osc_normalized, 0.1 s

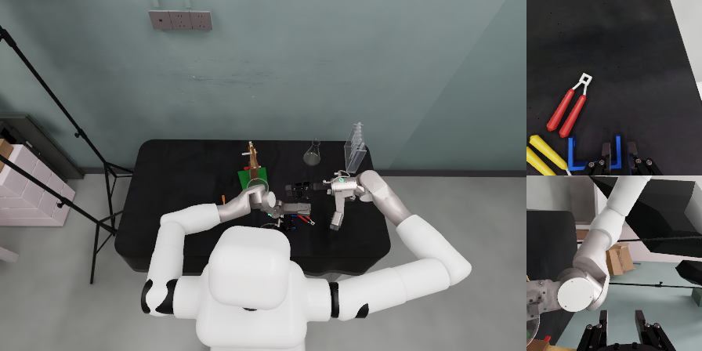R 356 -111 354, -1 99 -17, 0 17 99, 33. L 359 -149 28, -8 -50 -86, -99 15 0, 19. Camera -128 -15 1243, 52 0 -85, 2 -100 2

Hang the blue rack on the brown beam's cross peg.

[0.000, 0.000, 0.000, 0.000, 0.000, 0.000, 0.05, -0.005, -0.004, -0.011, 0.000, 0.000, 0.000, 0.46]
